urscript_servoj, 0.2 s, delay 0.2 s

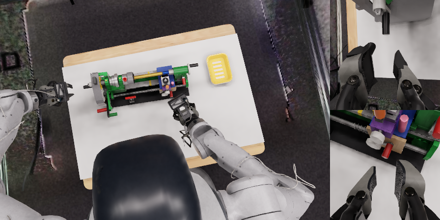R joints -98 -50 56 -114 -64 22 20, 359 -144 107, 77 29 -57, 35 -94 0, 24. L joints 23 -39 1 -60 86 -35 37, 481 263 143, 23 -70 -68, -93 4 -35, 21. Camera 155 -49 1361, 14 -3 -99, -20 -98 0
servoj([-1.7084, -0.8651, 0.9733, -1.9844, -1.1220, 0.3810, 0.3499]) # right
rq_move(204) # right
servoj([0.4003, -0.6825, 0.0153, -1.0402, 1.4986, -0.6192, 0.6474]) # left
rq_move(210) # left

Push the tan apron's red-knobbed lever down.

servoj([-1.6757, -0.9035, 0.9563, -1.9442, -1.1347, 0.3883, 0.3606]) # right
rq_move(203) # right
servoj([0.4174, -0.7239, 0.0222, -0.9864, 1.5085, -0.5990, 0.6853]) # left
